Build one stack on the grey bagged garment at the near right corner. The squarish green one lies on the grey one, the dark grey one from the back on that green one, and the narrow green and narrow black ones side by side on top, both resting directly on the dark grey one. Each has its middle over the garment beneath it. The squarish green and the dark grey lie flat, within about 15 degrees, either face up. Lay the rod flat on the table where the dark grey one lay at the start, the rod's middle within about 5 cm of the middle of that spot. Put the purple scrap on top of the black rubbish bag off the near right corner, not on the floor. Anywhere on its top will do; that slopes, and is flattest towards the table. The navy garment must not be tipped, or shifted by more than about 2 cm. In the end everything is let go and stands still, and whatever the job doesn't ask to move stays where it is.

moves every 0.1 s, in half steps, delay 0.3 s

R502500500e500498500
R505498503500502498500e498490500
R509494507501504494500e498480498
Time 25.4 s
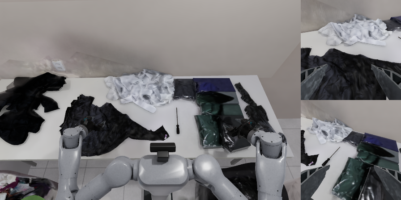C556 R607735364469558575592497540082e606721245 L410767387532557576593498462083e400743263

R514490510501508492500e496470499
R518488513500510490500e494460499
R521486517500510488500e492448501
R522484521500512486500e490438504
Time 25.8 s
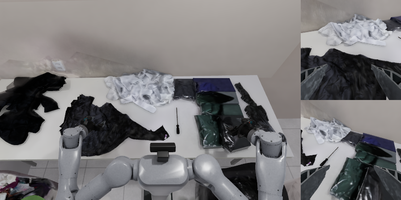C556 R608735365471558576592495538082e606720245 L410767387532557576593498462083e400743263

R524484524499514482500e489430508
R523482531499512480500e488424514
R520480537499512480500e487418522
R517480544499514480500e485412531
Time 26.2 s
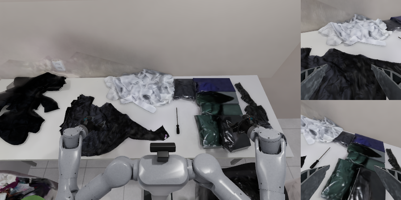C556 R612731369482559579594488531082e604711245 L410767387532557576593498462083e400743263

R512484549499514478500e482410541
R503490556497512478500e482408551
R496496561497512478500e482408564
R490502566497512478500e479412574
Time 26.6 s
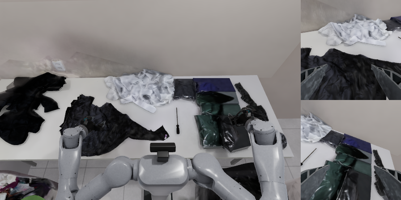C556 R617725378500559581594473519082e601693250 L410767387532557576593498462083e400743263

R481514570495510481500e479416584
R473526571495508481500e479422597
R467540570493508483500e476432605
R460556565492510485500e476442613
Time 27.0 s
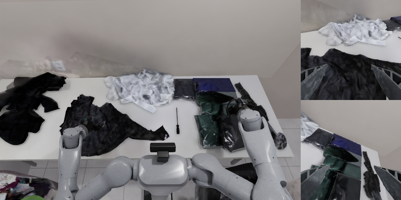C556 R617722389515557581591461511082e598678260 L410767387532557576593498462083e400743263

R455570560490510485500e477452621
R449586551488508488500e475466625
R447598539488510490500e476478627
R447608525487510492500e476492627
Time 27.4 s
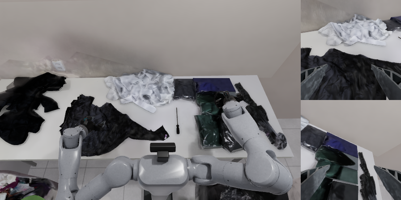C556 R612727404528556578587451504082e594664279 L410767387532557576593498462083e400743263

R445616509485510492500e475504623
R448620494483512493500e477514621
R450622478481512493500e478526617
R454620465479514493500e479534609
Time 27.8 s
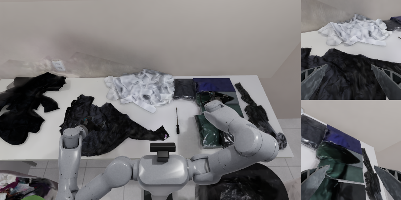C556 R601746412540558571583444499082e589660306 L410767387532557576593498462083e400743263

R456614452479514493500e480540600
R459606444479512493500e480546592
R463598435479512493500e481548582
R467586432479512493500e483548572
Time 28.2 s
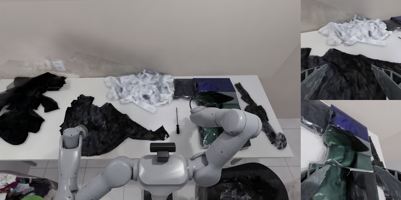C556 R594765409549562561580440496082e585664326 L410767387532557576593498462083e400743263

R471574432481510493500e485548561
R476562437483508495500e488544551
R479550443483508495500e488538540
R482538452487506496500e491532532
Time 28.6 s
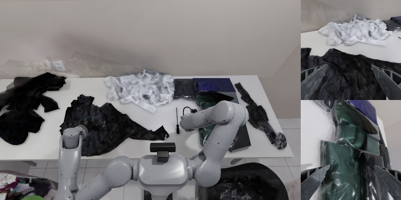C556 R588783397558567546577436496082e581673342 L410767387532557576593498462083e400743263

R486526466491504497500e494524523
R492516477493502497500e496514513
R495506493e497506507
R498502498
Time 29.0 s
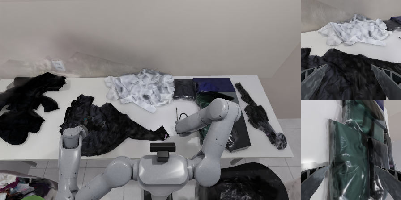C556 R584794385564568535574432498082e579680351 L410767387532557576593498462082e400743263

hold
hold
hold
R500526500e486516516
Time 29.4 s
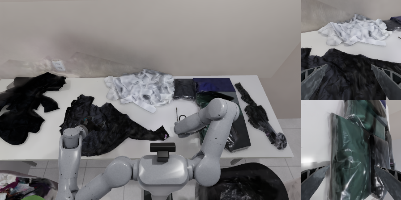C556 R583795383565568533573431499082e578683353 L410767387532557576593498462082e400743263

R498576500e459550547
R499590496e452564554
R501556492e471540531
R502518498
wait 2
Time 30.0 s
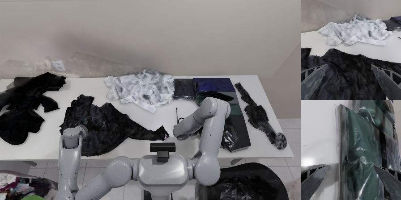C556 R582807383565569533573432499082e573690359 L410767387532557576593498462082e400743263

hold
R502506500500498500489
R502512500500498500489
R502514498500500500482
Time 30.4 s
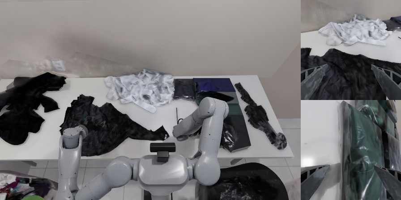C556 R582808383565569533573432499082e572691360 L410767387532557576593498462082e400743263

R502516500500500502487e511518506
R502516500500498502481e513518506
R502516498500500500487
R500510498500502500493
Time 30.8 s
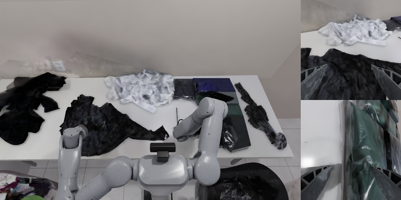C556 R583809383564569534573432500067e571693361 L410767387532557576593498462082e400743263

R498508498498500502460
R496504499498500502460
R491508497499498504461
R491508497499498504466
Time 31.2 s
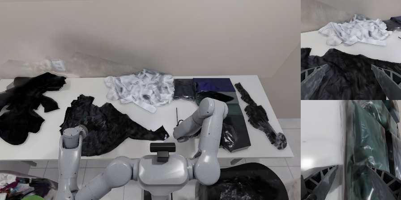C556 R584811383565568535572431499045e573695362 L410767387532557576593498462082e400743263

R491508495499500504467
R491508495499500504468
R491508497499500504468
R481500495
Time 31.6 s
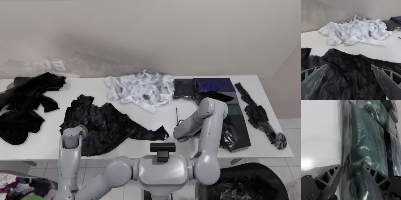C556 R584811383565567535572430499034e573695362 L410767387532557576593498462082e400743263

R473492494
R469486495499498504470
R471486495498498502479
R481490497498498500484
R492494501500498500484
R498498500500500500485
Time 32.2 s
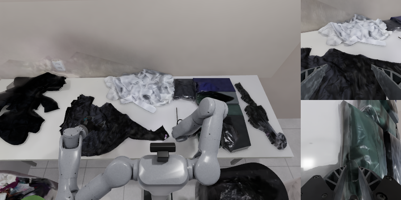C556 R580809383564569534573432499017e572694361 L410767387532557576593498462082e400743263

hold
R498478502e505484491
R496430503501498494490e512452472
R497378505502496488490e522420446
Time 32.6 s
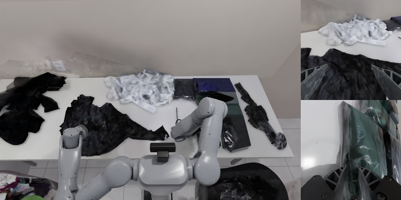C556 R579808382564569534573432500017e571692360 L410767387532557576593498462082e400743263

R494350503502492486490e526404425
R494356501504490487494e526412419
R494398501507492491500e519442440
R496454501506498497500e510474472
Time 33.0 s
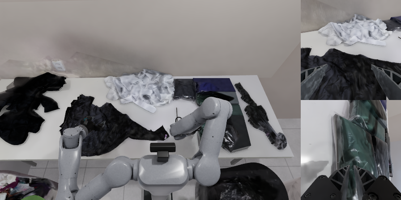C556 R579796382567566534569428503007e573685356 L410767387532557576593498462082e400743263

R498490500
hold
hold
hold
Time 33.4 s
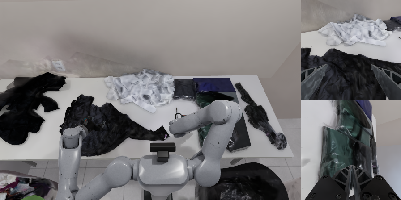C556 R578776382570560539564423504000e576673345 L410767387532557576593498462082e400743263

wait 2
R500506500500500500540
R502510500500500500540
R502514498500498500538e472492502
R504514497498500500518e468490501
